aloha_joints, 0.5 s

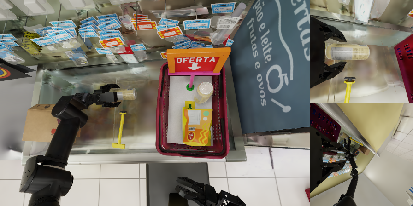R joints 15 -47 66 -92 111 34 -46, 110 -10 116, 38 92 11, -57 14 81, 34. L joints -43 39 -47 -47 -18 -12 -49, 566 318 27, 33 -32 -89, -94 -1 -35, 81. Camera 296 -6 882, 24 12 -96, -1 -99 -13
[-0.754, 0.675, -0.816, -0.829, -0.306, -0.214, -0.857, 0.78, 0.268, -0.823, 1.152, -1.609, 1.940, 0.598, -0.795, 0.33]

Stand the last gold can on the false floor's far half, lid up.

[-0.769, 0.655, -0.827, -0.788, -0.317, -0.232, -0.847, 0.79, 0.268, -0.823, 1.152, -1.609, 1.940, 0.598, -0.795, 0.34]
